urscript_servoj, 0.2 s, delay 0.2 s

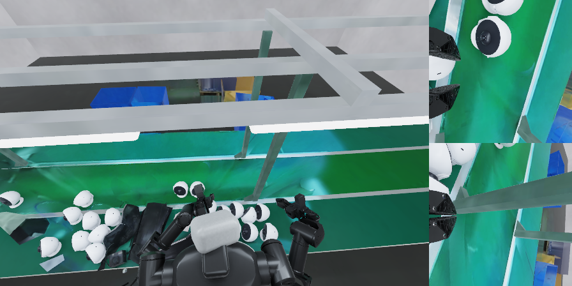R joints 13 -15 -44 -131 14 53 79, 374 -434 227, 74 33 -59, 39 -92 -3, 0. L joints -20 22 -39 -124 92 33 84, 449 17 204, 66 -14 -74, 7 -97 25, 37. Camera -58 3 1319, 66 -5 -75, -8 -100 -1
servoj([0.2225, -0.2560, -0.7686, -2.2841, 0.2482, 0.9282, 1.3852]) # right
rq_move(255) # right
servoj([-0.3502, 0.3823, -0.6728, -2.1605, 1.5978, 0.5770, 1.4623]) # left
rq_move(152) # left

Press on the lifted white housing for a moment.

servoj([-0.3124, 0.3965, -0.6821, -2.1995, 1.5761, 0.5642, 1.4641]) # left
rq_move(0) # left
